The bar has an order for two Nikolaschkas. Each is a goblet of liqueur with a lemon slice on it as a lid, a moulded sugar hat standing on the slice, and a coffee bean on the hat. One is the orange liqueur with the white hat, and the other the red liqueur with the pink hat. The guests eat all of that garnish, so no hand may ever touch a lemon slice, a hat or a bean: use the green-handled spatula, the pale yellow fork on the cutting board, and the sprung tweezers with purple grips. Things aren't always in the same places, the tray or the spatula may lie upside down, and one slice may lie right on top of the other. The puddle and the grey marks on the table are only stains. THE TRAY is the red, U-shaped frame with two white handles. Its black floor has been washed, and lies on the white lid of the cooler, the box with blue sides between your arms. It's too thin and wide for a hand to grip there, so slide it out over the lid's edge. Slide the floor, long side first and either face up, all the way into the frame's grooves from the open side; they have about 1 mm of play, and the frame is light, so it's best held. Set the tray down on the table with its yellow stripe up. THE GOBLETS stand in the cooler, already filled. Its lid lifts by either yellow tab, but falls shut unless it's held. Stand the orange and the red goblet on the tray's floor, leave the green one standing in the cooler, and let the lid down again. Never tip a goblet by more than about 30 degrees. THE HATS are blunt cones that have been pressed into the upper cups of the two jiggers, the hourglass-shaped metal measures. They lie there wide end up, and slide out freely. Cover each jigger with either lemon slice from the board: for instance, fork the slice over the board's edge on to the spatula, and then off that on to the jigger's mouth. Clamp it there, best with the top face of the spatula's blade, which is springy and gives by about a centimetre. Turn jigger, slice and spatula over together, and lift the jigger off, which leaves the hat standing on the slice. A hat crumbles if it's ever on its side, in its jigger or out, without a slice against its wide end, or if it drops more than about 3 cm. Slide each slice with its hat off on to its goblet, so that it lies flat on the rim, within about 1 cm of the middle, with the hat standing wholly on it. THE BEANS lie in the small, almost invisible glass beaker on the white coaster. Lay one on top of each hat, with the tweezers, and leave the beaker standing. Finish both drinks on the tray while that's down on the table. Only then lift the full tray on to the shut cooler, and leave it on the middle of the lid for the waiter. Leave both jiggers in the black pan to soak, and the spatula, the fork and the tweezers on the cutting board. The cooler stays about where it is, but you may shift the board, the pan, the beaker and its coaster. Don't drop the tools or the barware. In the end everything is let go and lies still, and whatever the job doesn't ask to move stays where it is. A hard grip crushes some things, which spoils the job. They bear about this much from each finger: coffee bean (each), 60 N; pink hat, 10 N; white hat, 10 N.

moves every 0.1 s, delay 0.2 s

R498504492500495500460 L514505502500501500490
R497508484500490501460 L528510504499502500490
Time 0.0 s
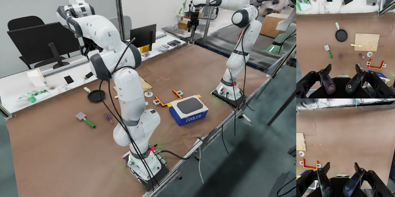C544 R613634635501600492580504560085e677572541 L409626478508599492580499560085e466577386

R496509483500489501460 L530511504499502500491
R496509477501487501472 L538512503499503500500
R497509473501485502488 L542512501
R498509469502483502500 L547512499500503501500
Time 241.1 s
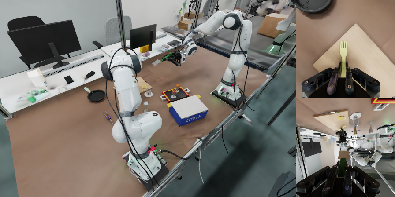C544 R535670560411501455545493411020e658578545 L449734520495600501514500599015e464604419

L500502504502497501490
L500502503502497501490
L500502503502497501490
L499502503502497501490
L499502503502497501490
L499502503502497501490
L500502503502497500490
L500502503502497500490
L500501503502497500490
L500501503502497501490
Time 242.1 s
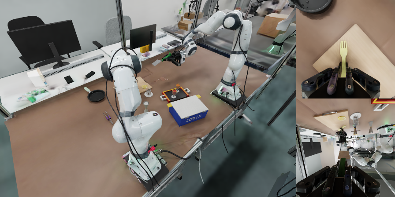C544 R535670560411501455545492411020e658578546 L449734520495600501514500599015e464605419

L500501503502497501490
L500501503502498501519
L500501503502498501519
L499501503502498501519
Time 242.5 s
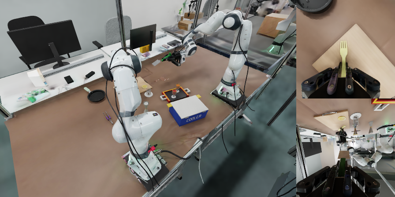C544 R535670560411501455545492411020e658578546 L449734520495600501513500599015e464605419

L499501503502498501510
L499501503
L499501503
L499501501
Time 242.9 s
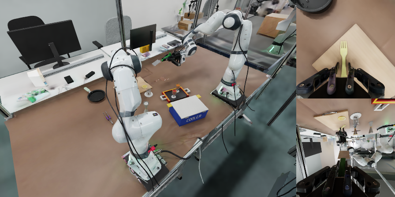C544 R535670560411501455545492411020e658578546 L449734521495600502513499599034e464605419

hold
hold
hold
hold
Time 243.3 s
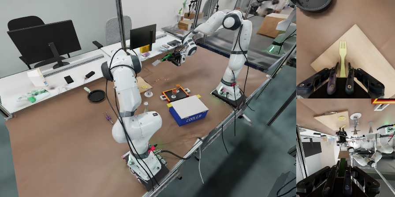C544 R535670560411501455545492411020e658578546 L449735521495600503511498599034e464605419

L500487498500500500500
L500473497
L501464489502497492528
L503458481503495485528
L505461469503494478527
L505467460503495474515
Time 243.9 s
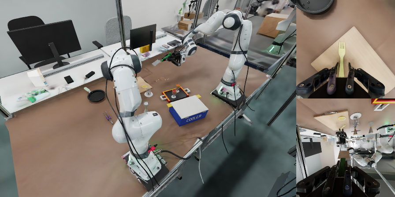C544 R535670560411501455545492411020e658578546 L449729523499600506507494600047e462602416

L507473457503495473500
L510475458504495473500
L513477460504495473500
L515477461504496473500
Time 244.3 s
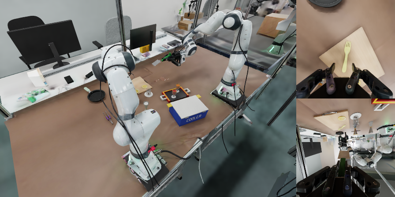C544 R535670560411501455545492411020e658578546 L448722515524596512495489599062e454597408

L515479462504496473500
L514479463505496473500
L514482464505496473500
L514484465505496473500
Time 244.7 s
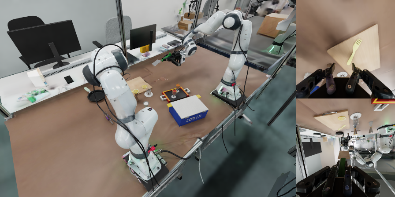C544 R535670560411501455545492411020e658578546 L449719506547586518484489598062e446595400

L514487467505497472500
L514490469505497471500
L514493472505496471500
L513495475506496470500
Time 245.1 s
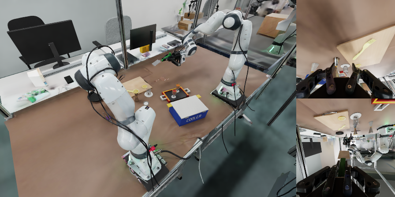C544 R535670560411501455545492411020e658578546 L450718494566572522475494597062e439596393

L517498479506496471500
L518498484507496473500
L517495491507497479500
L518494500507498486500
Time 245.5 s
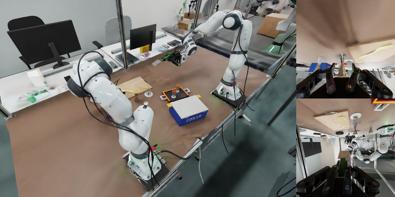C544 R535670560411501455545492411020e658578546 L453721485581553525469502595062e431601389

L517491507507499491500
L517488511507500495500
L515487511507500496500
L513489510506500497500
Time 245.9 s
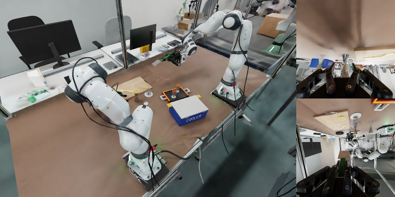C544 R535670560411501455545492411020e658578546 L457724483585544527468504595062e426606388

L512492509506499498500
L512494509506499498500
L512495509506499498500
L510494508506499499500
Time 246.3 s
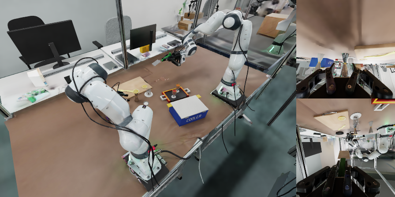C544 R535670560411501455545492411020e658578546 L459724484586543527468504595062e426607389

L508493507506499499500
L506492507506499499500
L506491506506499499500
L506490506506499499500
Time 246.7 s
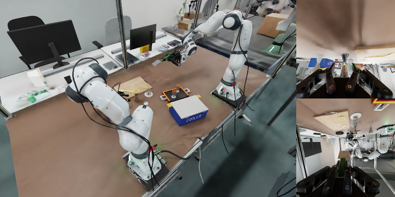C544 R535670560411501455545492411020e658578546 L460725485586543527468504595062e426608390

L506490506506499499500
L506490506506499498500
L506491506506499498500
L506491506506499499500
L506490506506499499500
L505490506506499499500
L506490506505499499500
L506490505505499499500
L514493508505499499500
L522496510505499499500
L529498513505499499500
L532499513506500499500
L525497511506500498500
L521495510506499498500
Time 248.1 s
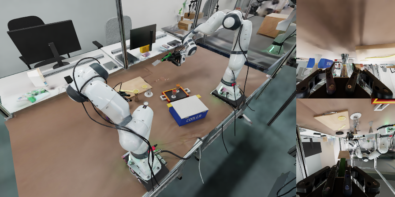C544 R535670560411501455545492411020e658578546 L465727487586543527468504595062e427608391

L518493510506499498500
L516492509506499499500
L514492508505499499500
L514492508505499499500
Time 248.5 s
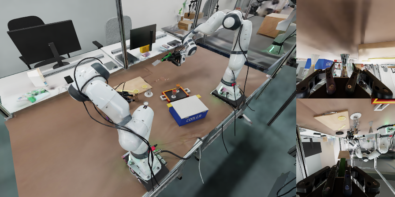C544 R535670560411501455545492411020e658578546 L470728488586543527468504595062e427609393

L514491508505499499500
L514491508505499499500
L515491508505499499500
L514492508505499499500
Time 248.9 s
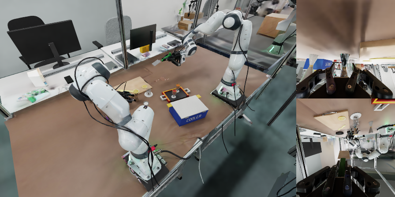C544 R535670560411501455545492411020e658578546 L473728489586543527468504595062e428609394

L511492506505499499500
L508491506506499499500
L506491505506499498500
L506490505506499498500
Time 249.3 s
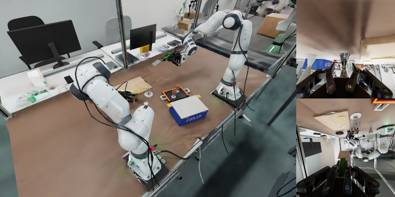C544 R535670560411501454545492411020e658578546 L475728490586543527469504595062e428609395

L506490505505499498500
L505490505505499498500
L505490505505499499500
L505490505505499499500
L505490505505499499500
L505490505505499498500
L505490505505499498500
L505491504505499499500
L504492503504499499500
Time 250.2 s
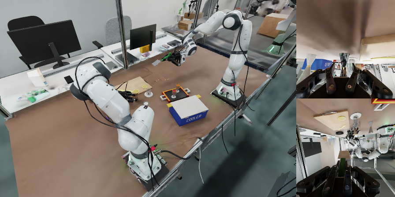C544 R535670560411501454545492411020e658578546 L475728491586543527468503595062e428609395

L503493502504499499500
L503493502504499499500
L503493502504499499500
L503493501504499499500
L503493501504499499500
L503493501503499499500
L502492502503499499500
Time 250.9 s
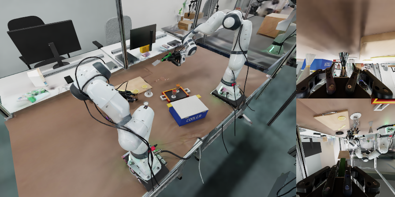C544 R535670560411501454545492411020e658578546 L475728491586542528468502595062e428609395

L502492502503499499500
L502492502503499499500
L502492502503499499500
L502492502503499499500
L502493501503499499500
L501495499
L500497498
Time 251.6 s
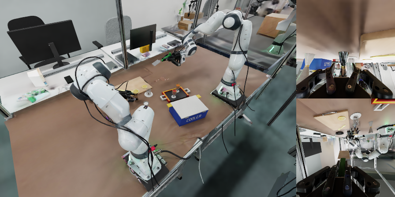C544 R535670560411501454545492411020e658578546 L476727492586541529468501595062e428609395

L499498498
L500498499
hold
hold
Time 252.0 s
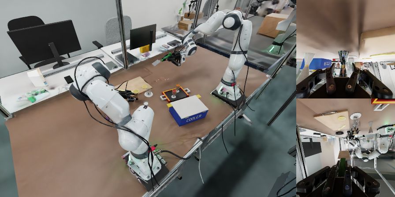C544 R535670560411501454545492411020e658578546 L476726491586541530467500595062e428609394

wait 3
R488500493 L499499499500500500460
R476500487 L499499499500500500460
R463500481 L499499499500500501460
R452502479 L500499499500501501460
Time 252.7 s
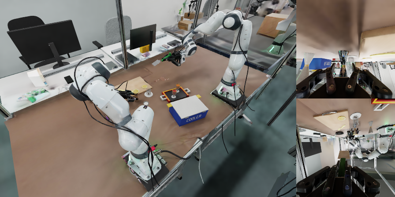C544 R535670559411500453546493412020e657579545 L476726491586540530467500594045e428609394

R448504481 L500499499500501500469
R446505482499503500490 L500490499500501500479
R445505484499504500490 L500482499500501500479
R448505487499504500490 L500475499500501500479
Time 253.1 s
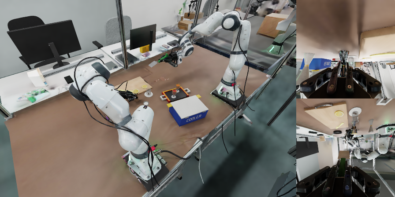C544 R524669551413501451549494413020e653581545 L476726491586540530467500594021e428608393

R448505487499504499490 L501463502500500500490
R449505487499504499490 L501453504
R460504492499505499490 L502460501
R472504497498505499490 L502460507497499498490
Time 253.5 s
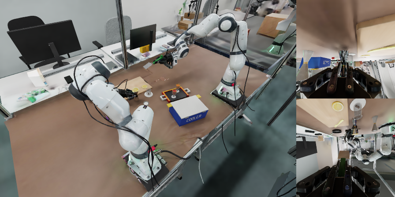C544 R512669545413500451549494413020e647584545 L476720494586540532466497594021e429605392

R482503502498505499490 L503460513497498497490
R488503506498505499490 L504464514497498496490
R489502506498505499490 L504465522498497496490
R489501506499505499490 L504466530498496495490
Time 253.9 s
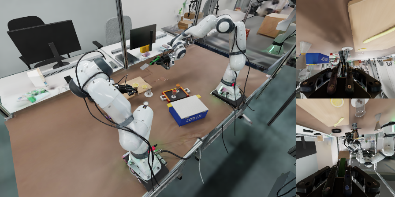C544 R507670543413500451549494413020e644586545 L477710498585540534464496593021e433600391

R489501506499505499490 L502470531498497495490
R490502505499505499490 L501476539498497495490
R490502505498504499490 L502481546499496495490
R490502505498504499490 L502487540499497496490
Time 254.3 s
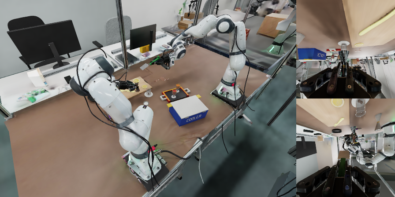C544 R507670543413501451549494413020e644586545 L478703504585537538461497592021e434599391

R490502505498504499490 L504493545499497495490
R490502505498504499490 L503498550499496494490
R490502505498504499490 L502500557499495494490
R491502503499504499490 L502501562499495493490
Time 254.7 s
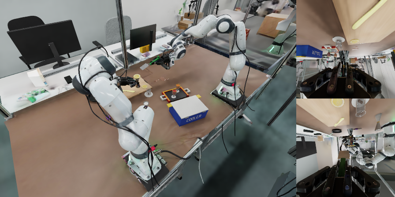C544 R507670543412500452548494413020e644586545 L479699514584536540458497591021e435601395

R493502501 L502502555499496494490
R496501498 L502501552499496494490
R498500499 L502501546499496494490
R498499499 L502499542499496495490
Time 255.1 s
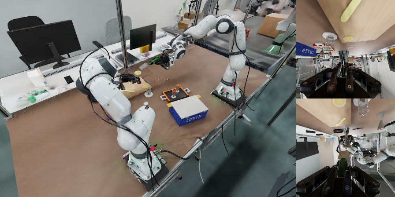C544 R505670544411501454546493411020e643586545 L481699527584532544454497589021e435607401

L501500534498497496490
L503497527498498497490
L505495521498499497490
L506494518498499497490
